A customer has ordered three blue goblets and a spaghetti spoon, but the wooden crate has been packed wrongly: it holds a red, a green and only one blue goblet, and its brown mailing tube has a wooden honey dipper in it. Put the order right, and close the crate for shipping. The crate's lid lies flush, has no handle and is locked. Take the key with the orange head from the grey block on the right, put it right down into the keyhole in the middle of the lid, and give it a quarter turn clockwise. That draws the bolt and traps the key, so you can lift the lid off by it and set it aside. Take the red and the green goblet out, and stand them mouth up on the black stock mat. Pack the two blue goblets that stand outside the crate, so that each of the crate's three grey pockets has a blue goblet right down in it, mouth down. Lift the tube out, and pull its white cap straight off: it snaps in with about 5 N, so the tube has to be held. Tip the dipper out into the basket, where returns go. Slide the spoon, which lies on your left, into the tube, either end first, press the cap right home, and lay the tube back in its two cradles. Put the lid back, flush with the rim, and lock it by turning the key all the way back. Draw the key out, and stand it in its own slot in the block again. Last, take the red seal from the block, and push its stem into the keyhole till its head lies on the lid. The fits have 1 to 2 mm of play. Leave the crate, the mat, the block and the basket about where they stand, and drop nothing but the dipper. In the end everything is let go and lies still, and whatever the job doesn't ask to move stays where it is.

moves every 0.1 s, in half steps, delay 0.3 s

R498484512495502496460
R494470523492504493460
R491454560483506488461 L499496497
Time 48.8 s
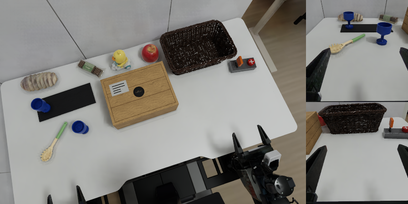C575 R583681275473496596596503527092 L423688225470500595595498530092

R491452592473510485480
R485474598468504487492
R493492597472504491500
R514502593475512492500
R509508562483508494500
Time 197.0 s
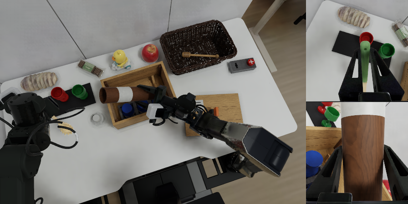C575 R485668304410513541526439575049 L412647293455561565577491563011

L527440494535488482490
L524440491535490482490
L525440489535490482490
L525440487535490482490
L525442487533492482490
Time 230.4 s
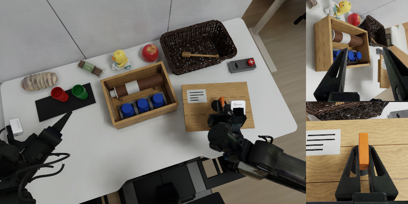C575 R554668297498545589600500502009 L440643281537538585559420510046

R425492503503492505491
R411492502503492505491
R434496502503494503491
R435498500503492503491
R426494501503490505491
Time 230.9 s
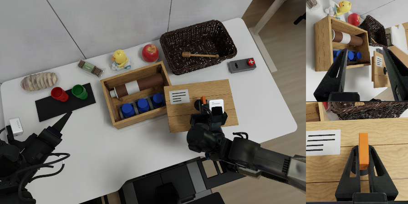C575 R539668298493545589600500508009 L440643281537538585559420510046

R411492502503490505491
R433496499501492503491
R433498499501492503491
R424494500503492505491
R411494500503490505491
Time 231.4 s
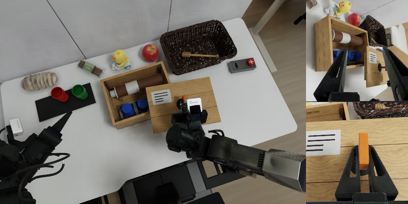C575 R524670299488545588599499514009 L440643281537538585559420510046

R434498497503492505491
R434498497503492505491
R425494498501490504491
R418494498501490504491
R437496498503494503491
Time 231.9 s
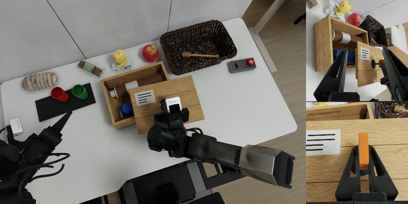C575 R510671300483545588598499519009 L440643281537538585559420510046

R449498502503494503491
R454496506503496505491
R458492507502496507491
R464492507502498507491
R470492507502498507491
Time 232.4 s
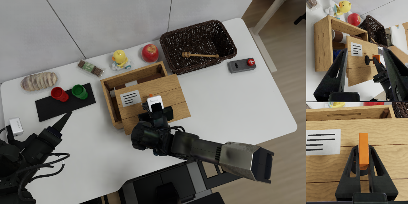C575 R497672301479545587597499525009 L440643281537538585559420510046

R477490507502498507491
R482490509502500507491
R486488512502500507491
R487490513502500507491
R489490513502500507491
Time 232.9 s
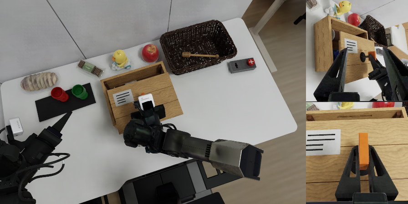C575 R491673303477545586596499526009 L440643281537538585559420510046

R491486508502500507491
R493484502502500507491
R494484500504500508491
R494484498504500506491
R494484498503500505491
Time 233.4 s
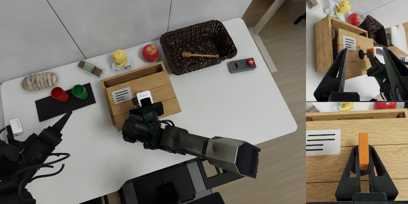C575 R490674305477546586596499527009 L440643281537538585559420510046

R496486499
R496490499
R499494497
R499496497
R499496497
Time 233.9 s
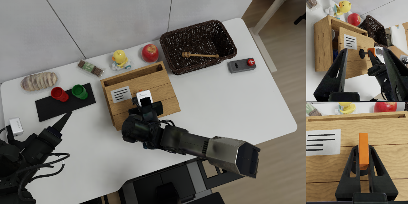C575 R490672305476545586596500526009 L440643281537538585559420510046

R499496497
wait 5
R498502508
R495504515
R489510532496500499491
R486518548495500496491
R487526553496500494491
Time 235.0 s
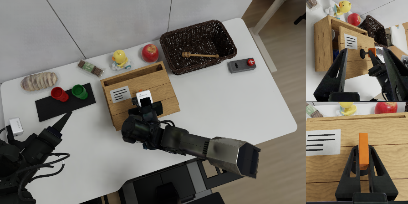C575 R489671305475543586596502527009 L440643281537538585559420510046

R489528547495500496491
R494522532
R498524520
R501526511
R502528507
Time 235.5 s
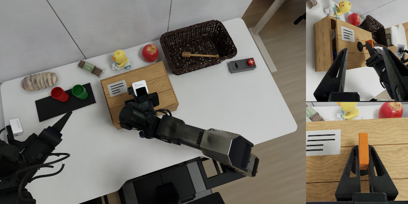C575 R486674313475547585596501528009 L440643281537538585559420510046

R504526508
R501524509
R503522509
R504522508
R502522507
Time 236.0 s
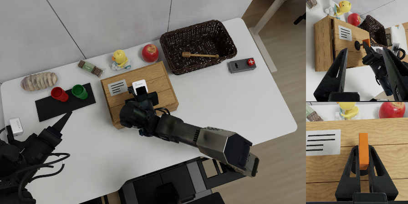C575 R486677314474546585596501528009 L440643281537538585559420510046

R502518507
R502516507
R502512507
R503510505
R503510505
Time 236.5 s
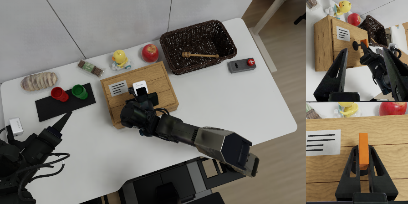C575 R486680314474546585596501528009 L440643281537538585559420510046

R502510507
R503510505
R501508503
hold
hold
hold
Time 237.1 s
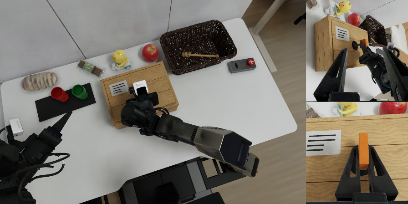C575 R486681315475547585596501528009 L440643281537538585559420510046

R499504502
R499504504
R499504504
hold
hold
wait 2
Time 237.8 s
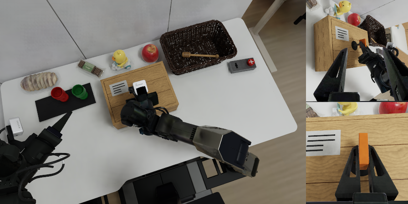C575 R486682316475547585596501528009 L440643281537538585559420510046

hold
R499502502
R499506502
R500510500
R500516500501498498491
R500512500
R500510500498486499491
R500508500498474499491
R502504501499468502491
R502506501499466502491
